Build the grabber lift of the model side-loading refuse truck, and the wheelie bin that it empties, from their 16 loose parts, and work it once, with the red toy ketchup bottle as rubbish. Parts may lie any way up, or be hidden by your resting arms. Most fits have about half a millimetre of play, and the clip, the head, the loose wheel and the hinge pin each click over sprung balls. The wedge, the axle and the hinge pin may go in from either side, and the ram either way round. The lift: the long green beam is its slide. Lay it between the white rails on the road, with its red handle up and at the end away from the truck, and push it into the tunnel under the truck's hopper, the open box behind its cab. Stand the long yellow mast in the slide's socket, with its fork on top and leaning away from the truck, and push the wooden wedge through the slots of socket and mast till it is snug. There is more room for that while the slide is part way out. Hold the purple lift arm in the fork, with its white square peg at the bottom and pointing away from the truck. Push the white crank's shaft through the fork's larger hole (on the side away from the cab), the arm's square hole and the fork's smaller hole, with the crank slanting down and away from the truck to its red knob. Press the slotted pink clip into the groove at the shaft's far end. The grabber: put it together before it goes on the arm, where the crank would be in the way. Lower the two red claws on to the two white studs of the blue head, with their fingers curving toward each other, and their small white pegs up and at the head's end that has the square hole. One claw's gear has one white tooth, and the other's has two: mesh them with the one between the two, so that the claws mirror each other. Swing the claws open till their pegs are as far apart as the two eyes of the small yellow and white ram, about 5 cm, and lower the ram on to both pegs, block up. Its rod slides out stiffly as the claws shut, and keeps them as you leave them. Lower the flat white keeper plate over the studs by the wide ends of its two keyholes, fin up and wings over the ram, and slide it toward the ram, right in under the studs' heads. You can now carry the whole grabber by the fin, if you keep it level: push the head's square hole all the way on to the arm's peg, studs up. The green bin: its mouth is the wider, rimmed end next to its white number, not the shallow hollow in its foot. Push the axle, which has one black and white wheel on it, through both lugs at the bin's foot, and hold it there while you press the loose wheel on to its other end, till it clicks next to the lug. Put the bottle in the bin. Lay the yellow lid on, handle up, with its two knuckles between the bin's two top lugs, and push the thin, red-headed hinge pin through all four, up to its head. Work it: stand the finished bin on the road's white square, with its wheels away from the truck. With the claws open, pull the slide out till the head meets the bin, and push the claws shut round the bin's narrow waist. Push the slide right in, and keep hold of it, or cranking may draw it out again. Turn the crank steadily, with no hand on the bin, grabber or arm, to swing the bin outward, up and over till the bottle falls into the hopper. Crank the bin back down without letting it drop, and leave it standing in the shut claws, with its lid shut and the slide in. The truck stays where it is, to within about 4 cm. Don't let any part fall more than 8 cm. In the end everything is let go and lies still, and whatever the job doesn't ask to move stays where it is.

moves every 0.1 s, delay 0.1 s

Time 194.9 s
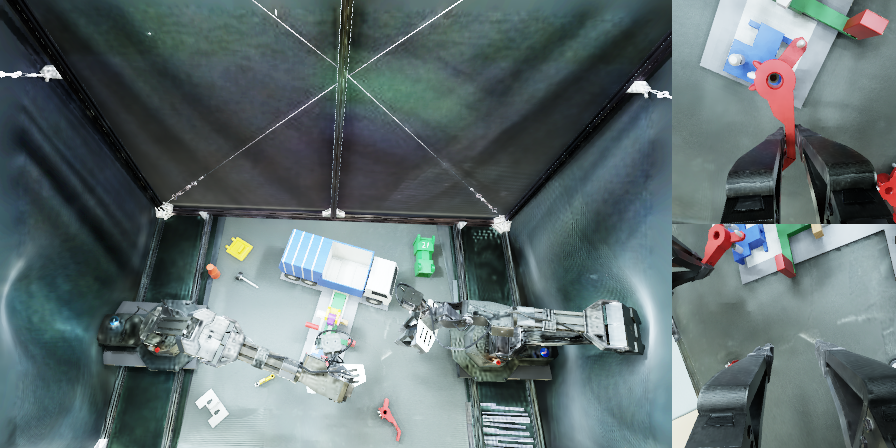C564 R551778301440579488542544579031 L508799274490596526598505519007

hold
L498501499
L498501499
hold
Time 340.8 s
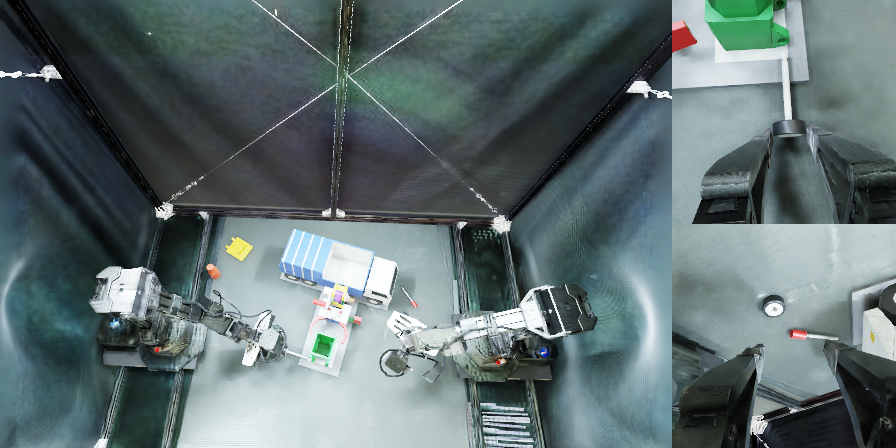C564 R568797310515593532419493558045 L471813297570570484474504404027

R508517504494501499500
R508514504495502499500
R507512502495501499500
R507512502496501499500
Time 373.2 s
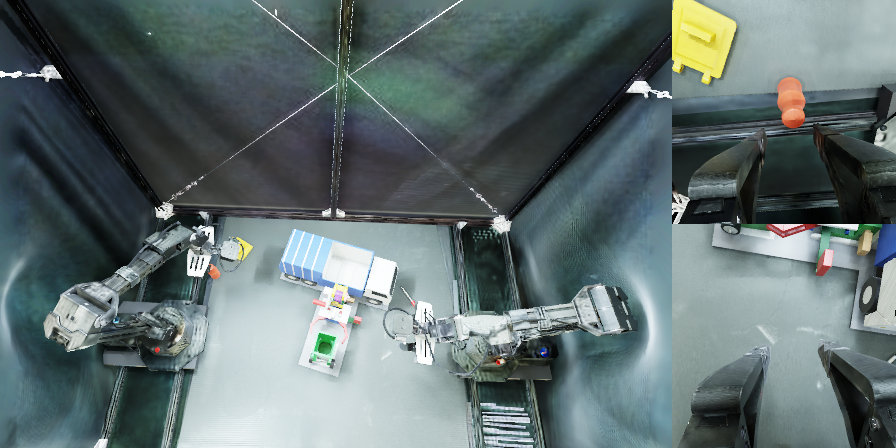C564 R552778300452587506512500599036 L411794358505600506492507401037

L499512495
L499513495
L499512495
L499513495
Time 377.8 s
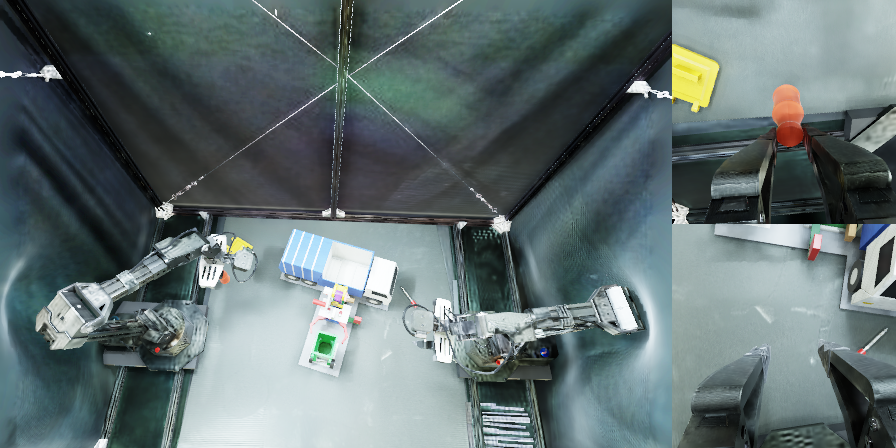C564 R563770300451587506512500599036 L424788348505600505489506401019

R505503499 L526489483
R503504499 L532488479500503501490
R503504499 L524492485500503501490
R503504499 L524492485499503501490
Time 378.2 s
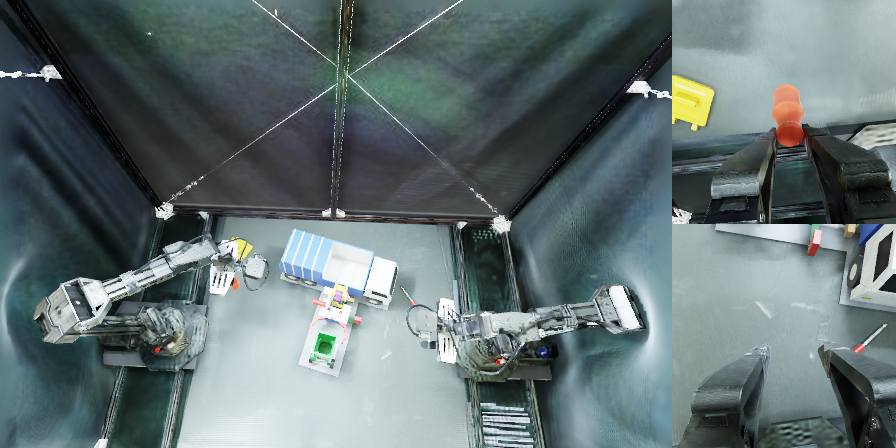C564 R563769300451587506512500599036 L433784341505600505487506401019

R502504499 L526491484
R502504499 L532489479500503501490
R501503500 L524492483500503501490
R501502500 L524493484
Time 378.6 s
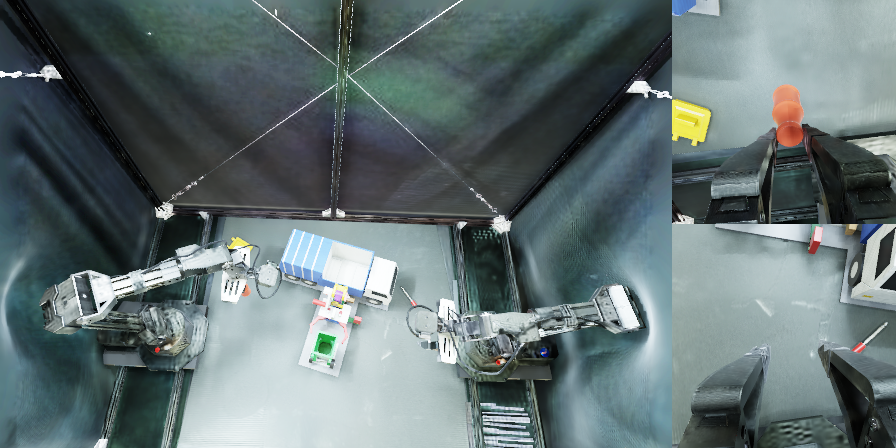C564 R564770300452587506512500599036 L443780335505600505485506401019

L527491484500502501490
L533490479500503501490
L524492484
L524493485500502501490
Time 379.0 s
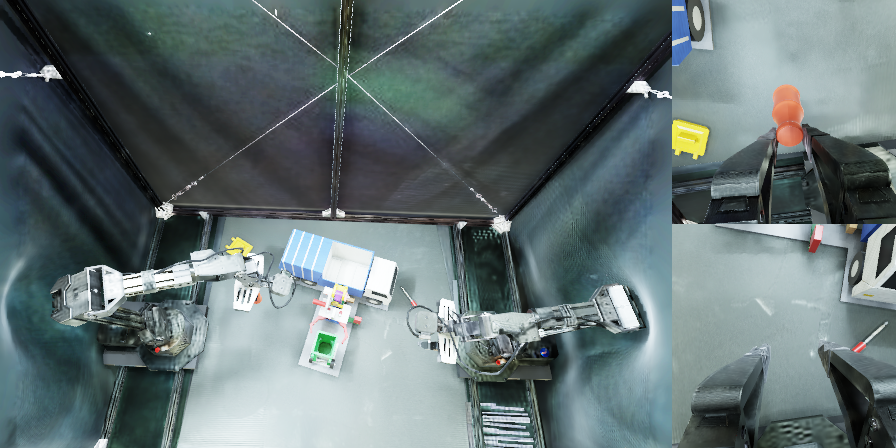C564 R564770300452587506512500599036 L452777329505600505483505402019

L528491484500502501490
L533490479
L524492483
L524493484500502500490
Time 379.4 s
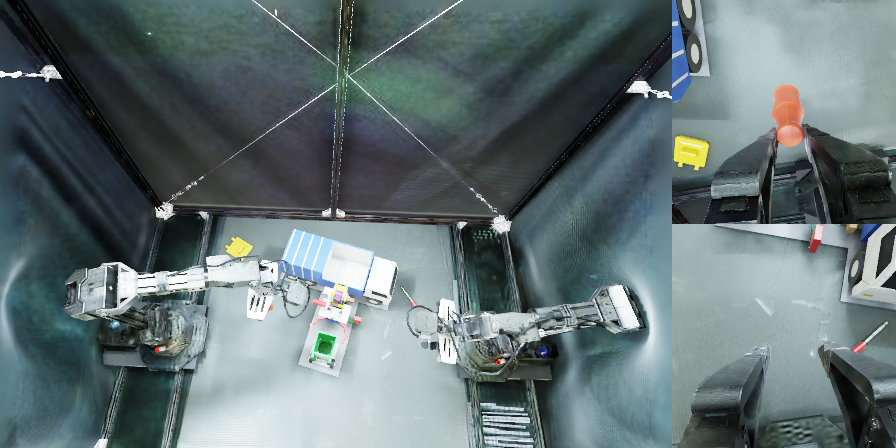C564 R564770300452587506512500599036 L463773323504600504481505402019

L528491483501502500490
L533489479501503500490
L525492484
L525493485
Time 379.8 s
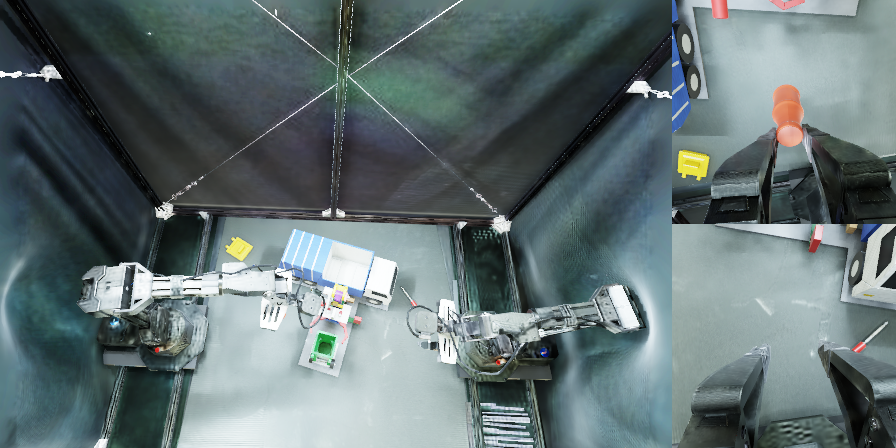C564 R564770300452587506512500599036 L471770316505600504478505403019

L528492484500502500490
L533490479
L524492483
L525493483500502500490
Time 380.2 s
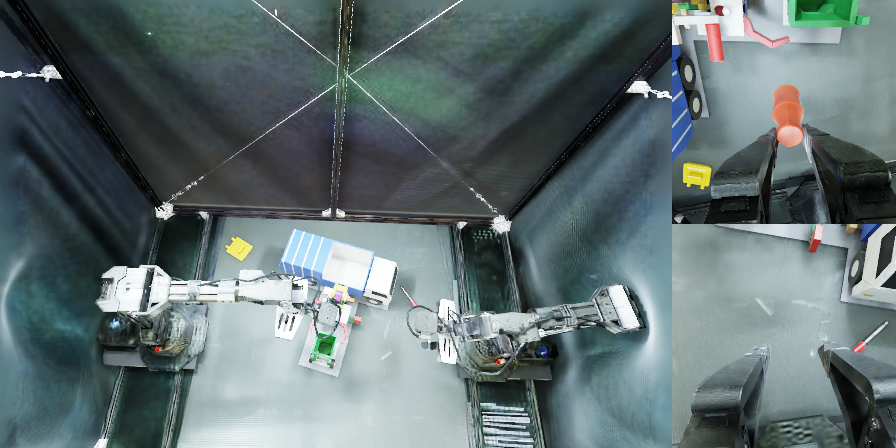C564 R564770300452587506512500599036 L481768311504600504477505403019

L529493482500502500490
L531492481501502500490
L524493483
L520496485
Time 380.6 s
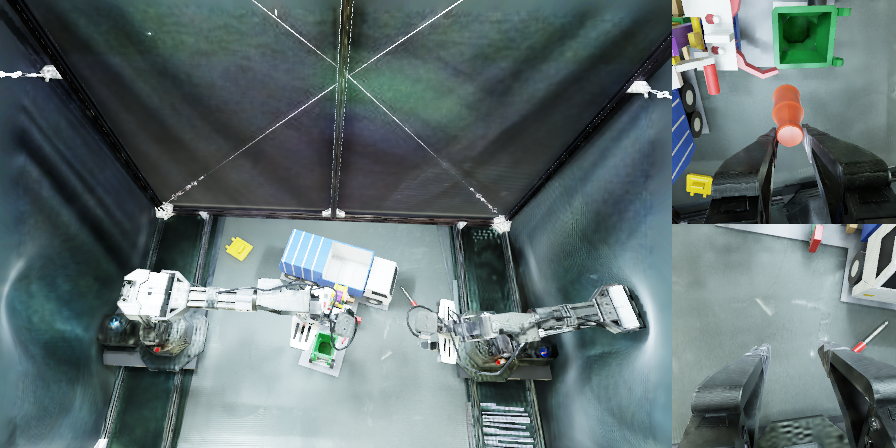C564 R564770300452587506512500599036 L491766304504600504475505403019

L518498489
L516500490500501499490
L514500492
L511499493
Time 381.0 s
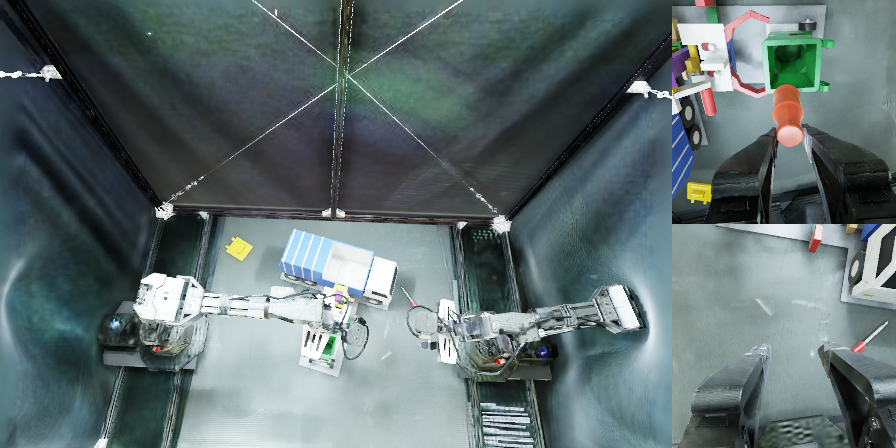C564 R564770299452587506512500599036 L496766301504600504474505404019

L509498494
L508498494
L507499495
L507498495
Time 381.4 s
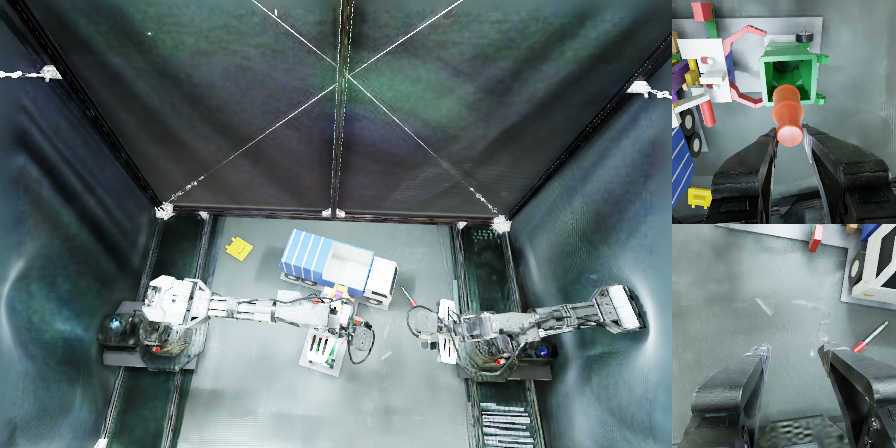C564 R564770299452587506512500599036 L499767299504600504474505404019

L507498495
L505497497
L502497499
L501496499
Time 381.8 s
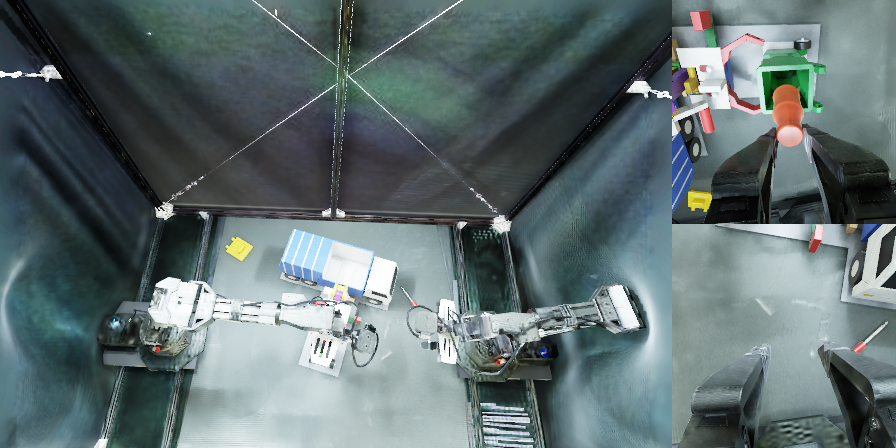C564 R564770299452587506512500599036 L501767298504600504474505404019

L501496499
L500496499
L500496499
L500497499
L500497500
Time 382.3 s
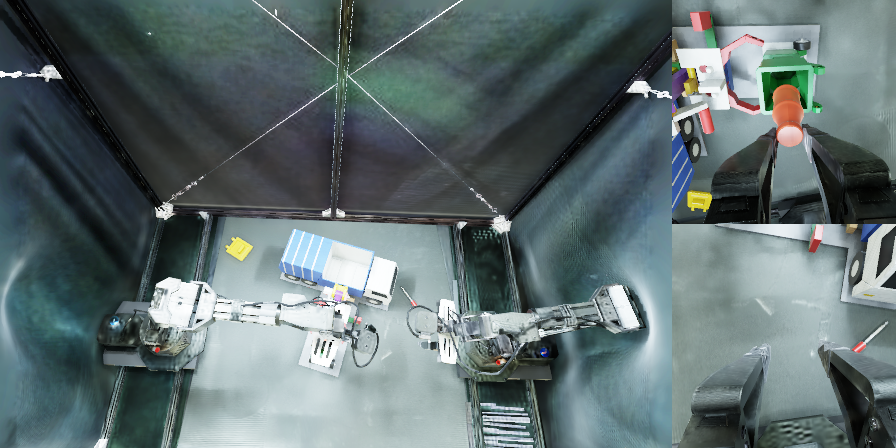C564 R564770299452587506512500599036 L501767298504600504474505404019

L500497500
L500497500
L500497500
L500497500
L500497500
L500497500
L500497500
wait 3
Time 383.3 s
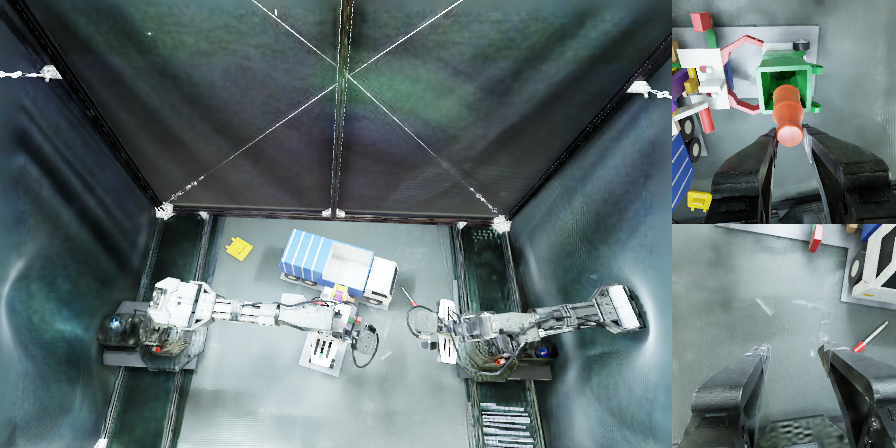C564 R564770299452587506512500599036 L501767298505600504474505404019

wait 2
L500505501
L500509501501501500490
L499518500
L498525500
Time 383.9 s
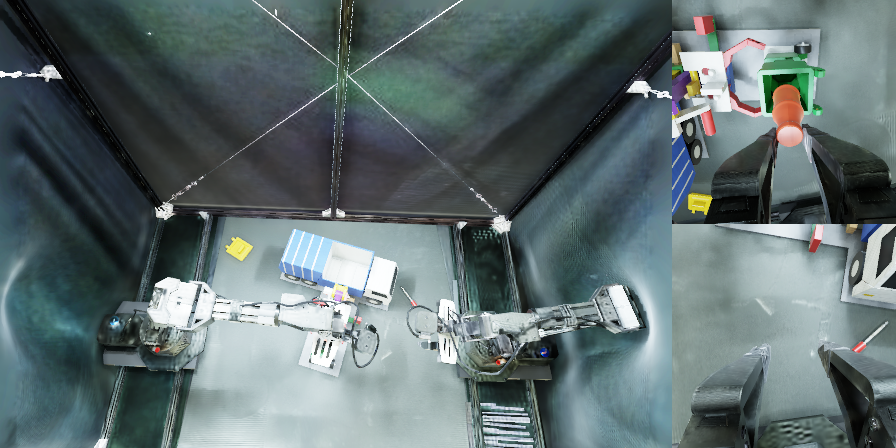C564 R564770299452587506512500599036 L502768298506600505474506404019

L497528499
L497529499
L497529500
L497528500
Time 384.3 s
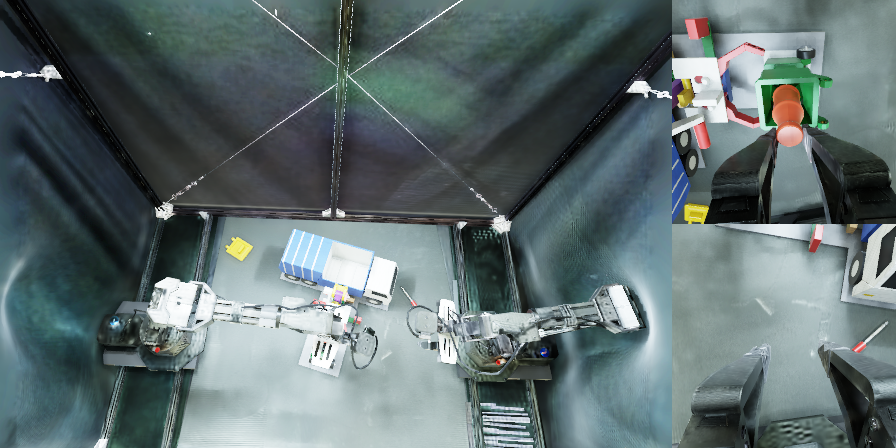C564 R564770299452587506512500599036 L502776298507600505474507404019

L497523500
L496522500
L496522500500500503490
L496522500500500503490
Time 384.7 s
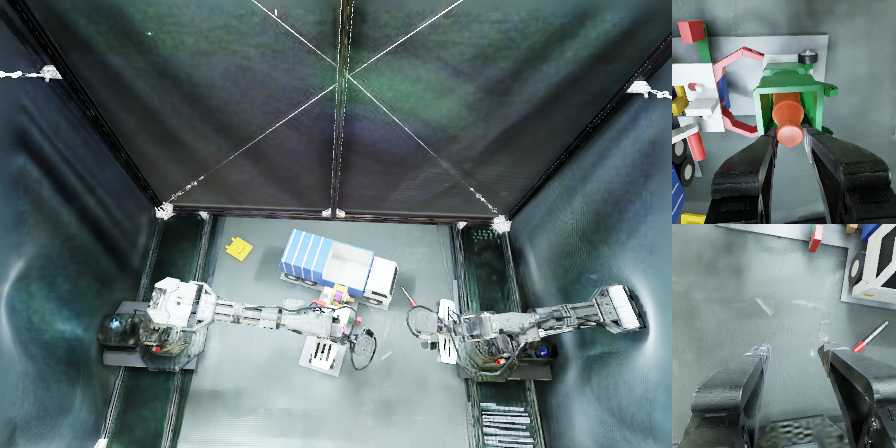C564 R564770299452587506512500599036 L502780298508600505474507404019

L496521500500500504490
L496521500501500504490
L496522500501500504490
L496522499500500504490
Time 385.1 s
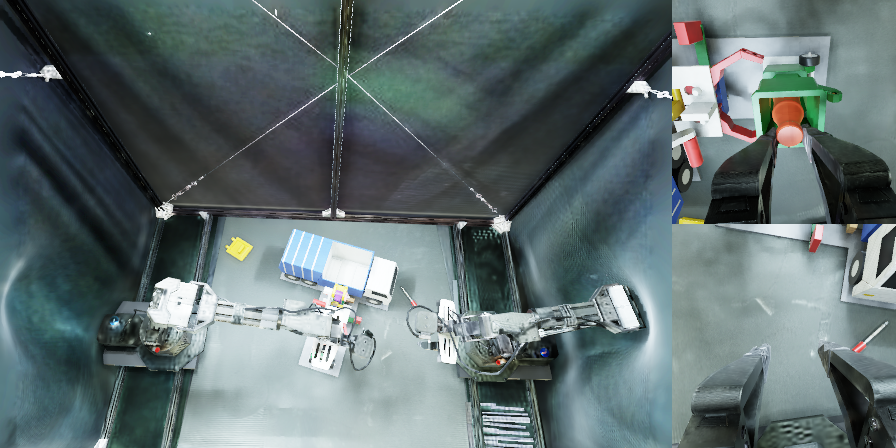C564 R564770299452587506512500599036 L502782298508600505474507404019

L496520499500500504490
L496517500500500504490
L496514500500500504490
L496514500500500504490
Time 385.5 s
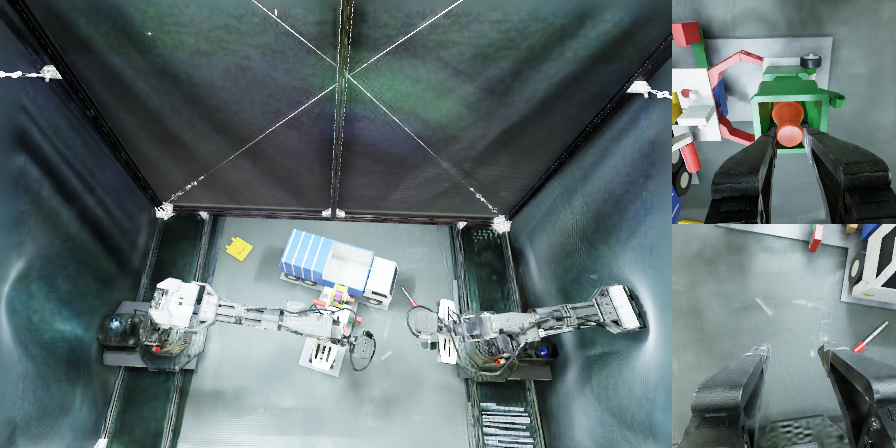C564 R564770299452587506512500599036 L502784298508600505474507404019

L496514500500500503490
L496514500500500503490
L496510500
L497506500
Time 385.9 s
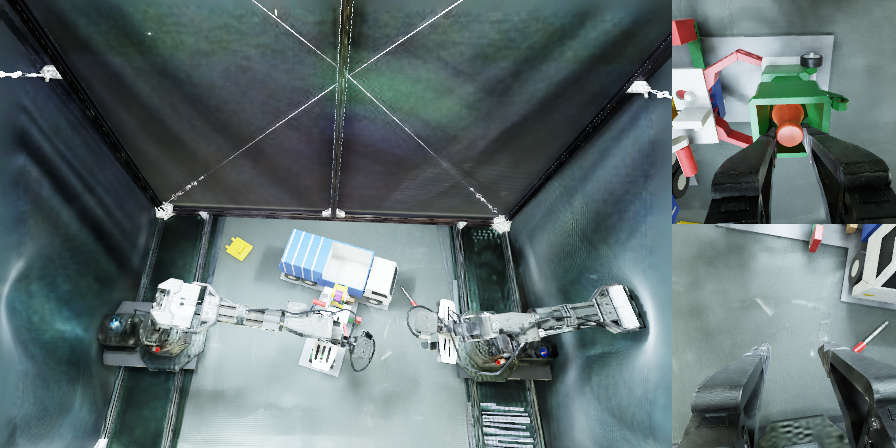C564 R564770299452587506512500599036 L502787298506600505474507404019

L498504500
L499502500
hold
hold
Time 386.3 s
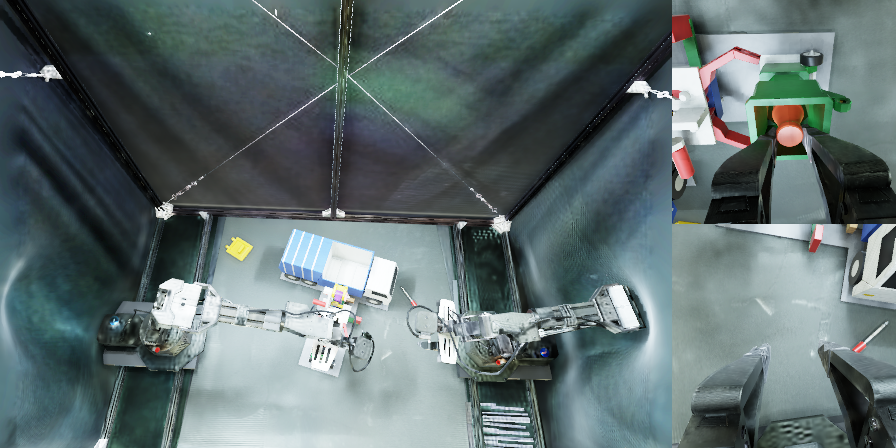C564 R564770299452587506512500599036 L501787298505600505474507404019

hold
L500500500500500500514
L501500500500500500510
L501500500500500500507
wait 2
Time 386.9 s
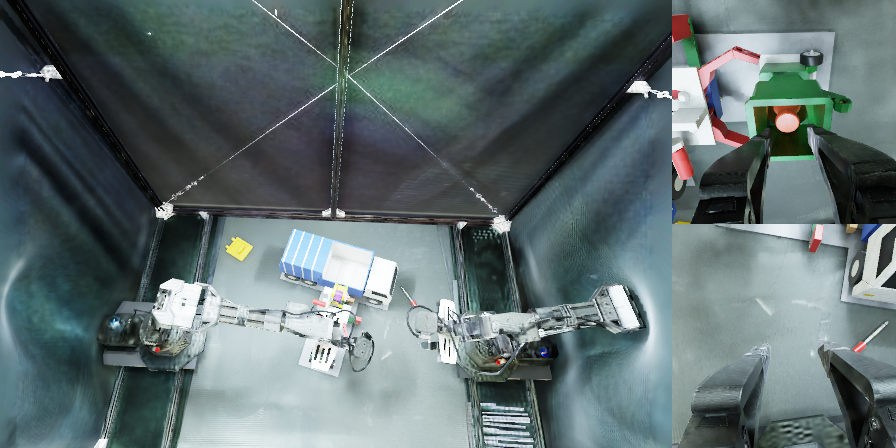C564 R564770299452587506512500599036 L501788298505600505474506404028

hold
L500491501
L499484501
L500473500
L501463500
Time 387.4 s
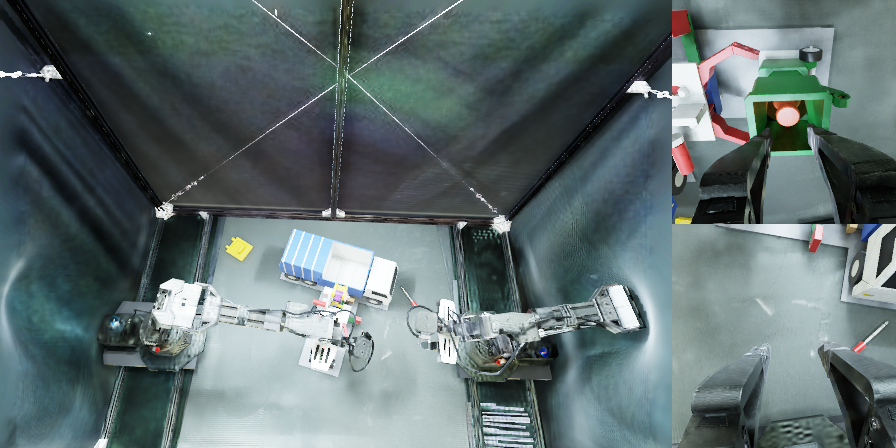C564 R564770299452587506512500599036 L500785298502600506473506404028

L492465510500501497500
L483470521500502497500
L478476528500502498500
L474486533500502499500
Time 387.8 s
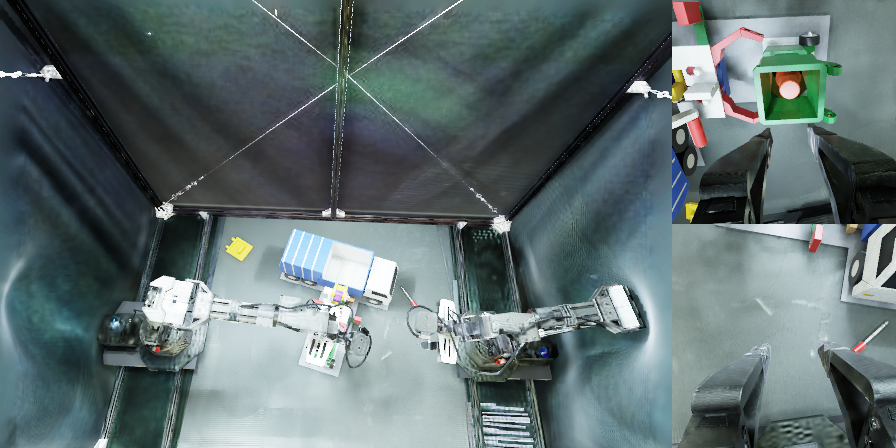C564 R564770299452587506512500599036 L496777302504600505471506405028

L471494534
L471498534500502499500
L480498522
L480499522500502499500
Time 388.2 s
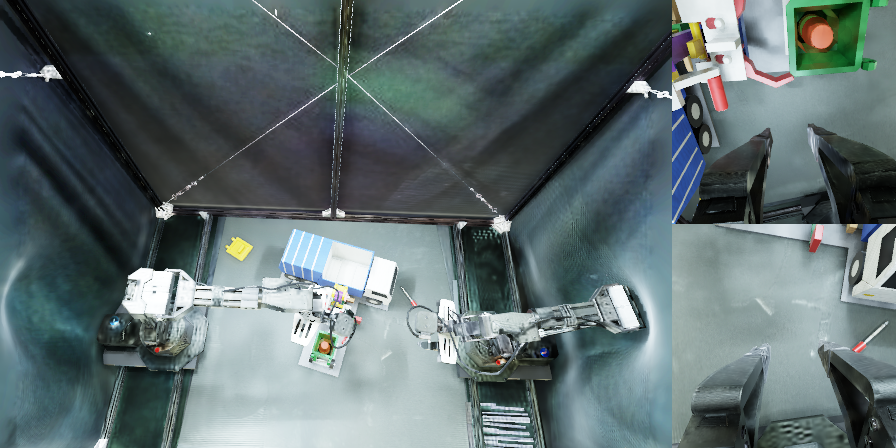C564 R564770299452587506512500599036 L488776313504600505469506405028

L477502525500503499500
L472503532500503499500
L480502524
L480503523500501500500
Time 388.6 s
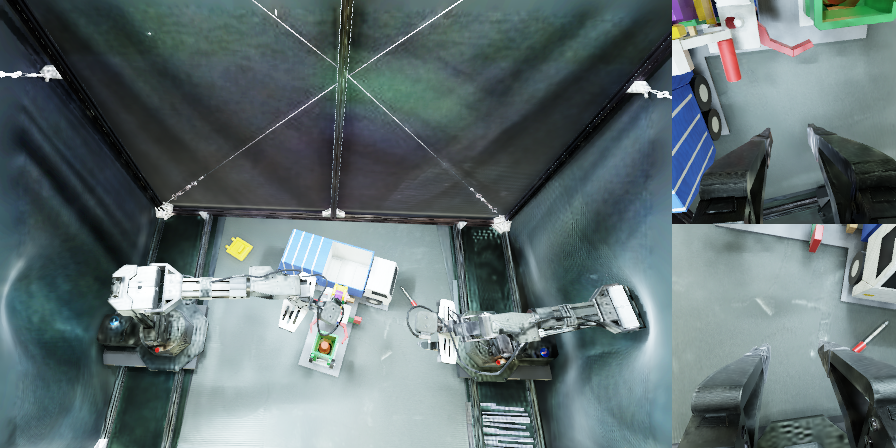C564 R564770299452587506512500599036 L480778322504600505465506406028

L477505524500503500500
L473505531
L480504523
L480505522500501499500
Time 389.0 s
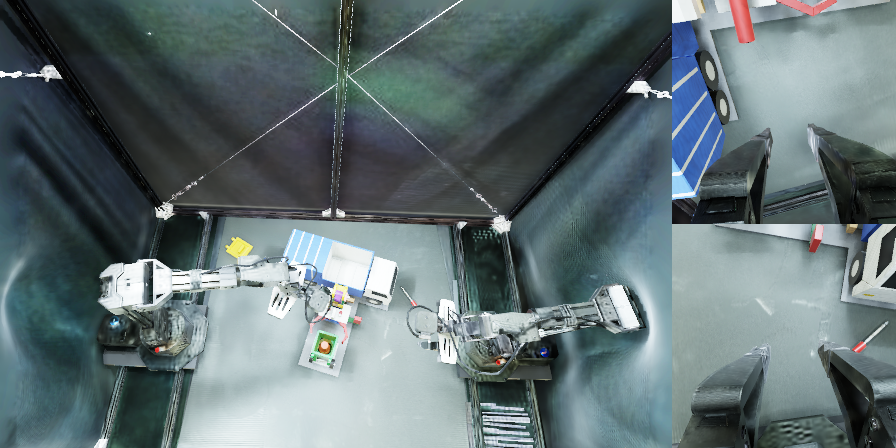C564 R564770299452587506512500599036 L473780330504600505463506407028

L476507524500503500500
L472508530500503500500
L480505522
L480506522500501500500
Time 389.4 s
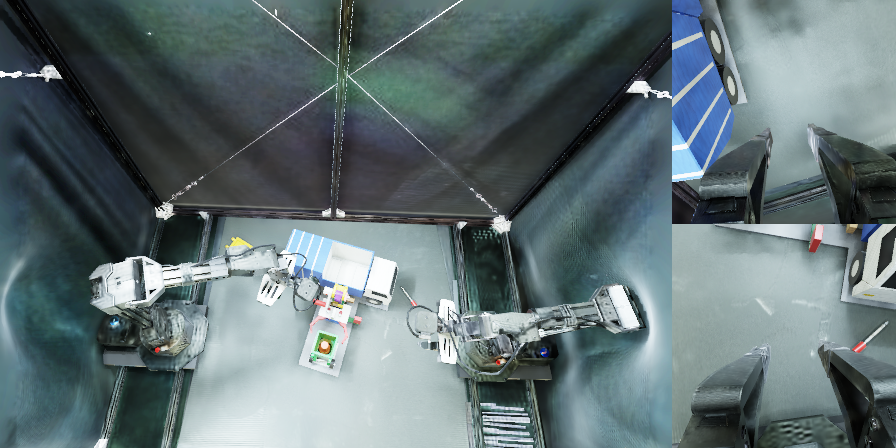C564 R564770299452587506512500599036 L466782339504600505459506409028

L478508523500503500500
L472510530500503500500
L479507522
L480507521
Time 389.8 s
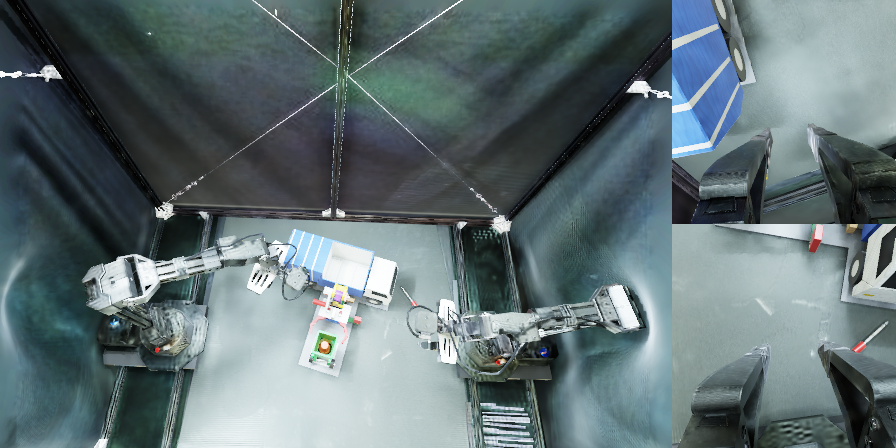C564 R564770299452587506512500599036 L459785347504600505456506410028

L477510523500502500500
L472512529500503500500
L479508521
L480509520500501501500
